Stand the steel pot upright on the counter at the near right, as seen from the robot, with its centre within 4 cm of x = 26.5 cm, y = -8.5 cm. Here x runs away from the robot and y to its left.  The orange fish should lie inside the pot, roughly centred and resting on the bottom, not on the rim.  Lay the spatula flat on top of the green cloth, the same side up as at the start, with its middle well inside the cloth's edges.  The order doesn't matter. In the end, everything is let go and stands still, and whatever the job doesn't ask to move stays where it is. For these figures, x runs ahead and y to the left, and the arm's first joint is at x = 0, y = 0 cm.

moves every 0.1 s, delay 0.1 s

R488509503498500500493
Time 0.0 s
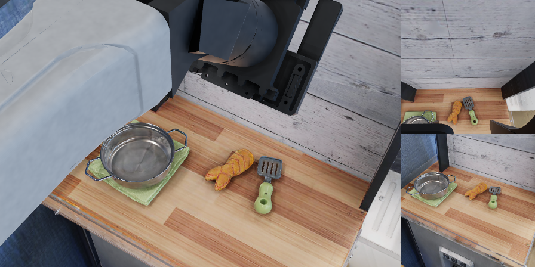C553 R514597341539569561585498447074

R476518505496500500493
R470524506495500500500
R468533502493502501496
R471538499491505501492
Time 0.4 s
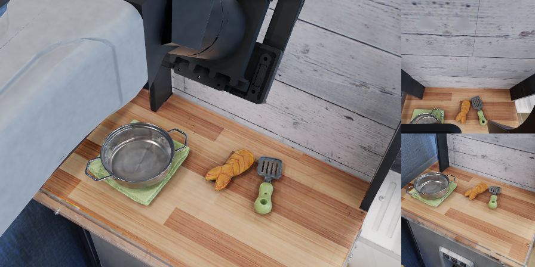C553 R503601345536570561587497451059

R473537499492506500500
R472537500492506500495
R473539501491506500492
R475540501491506500500
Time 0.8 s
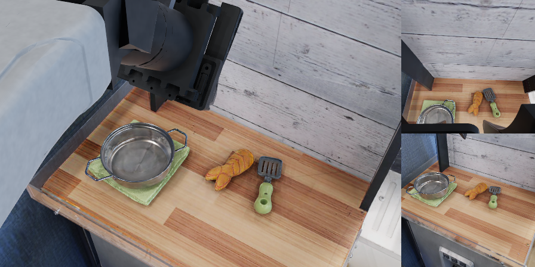C553 R493607347536572559587496452050

R474544502490506500495
R473546501489506499492
R474544500489505499500
R473543500490505499495
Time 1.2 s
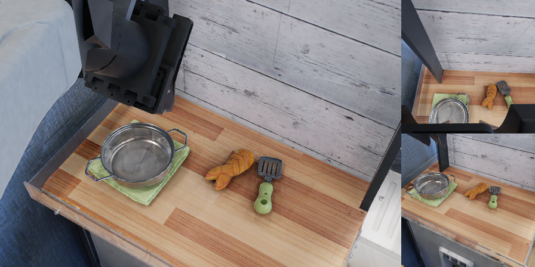C553 R482615350535576554587494452046

R475542499490506498492
R476541499490505498500
R485534497492505498500
R489529496493505498492
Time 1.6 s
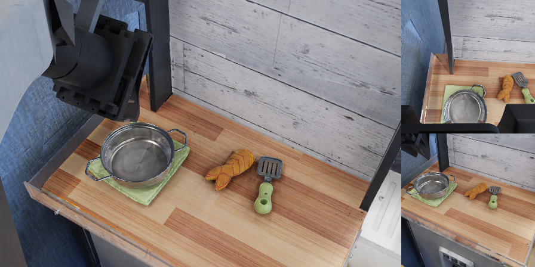C553 R473624352535580549587491452038

R491525497494504498492
R489526497493503498500
R490524498493503498500
R492520498495503498500
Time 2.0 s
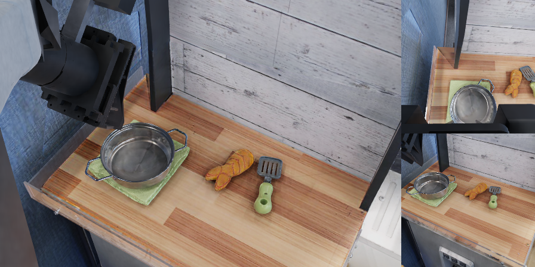C553 R469628353536581546586490450031

R494516499496502498500
R495514499496502498500
R495514500496502497500
R495515500496502497500
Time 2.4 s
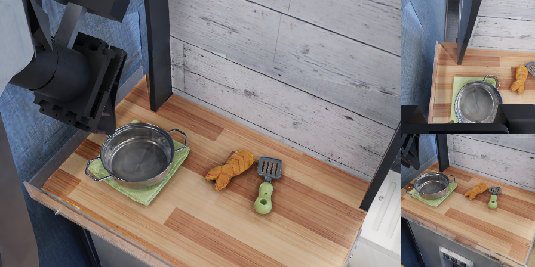C553 R467630353536582545586489450031

R496514499496501497500
R499512498496501498500
R501510498496501498500
R501510498496501498500
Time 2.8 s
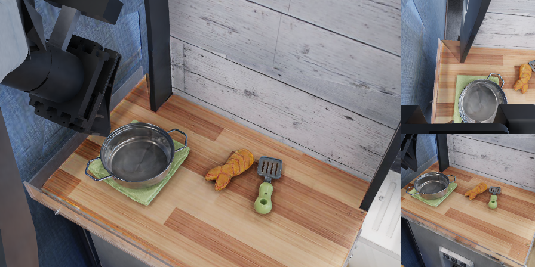C553 R465631353536582544586489450031

R501510498496501498500
R502510497496501497500
R502509497496501498500
R501505497
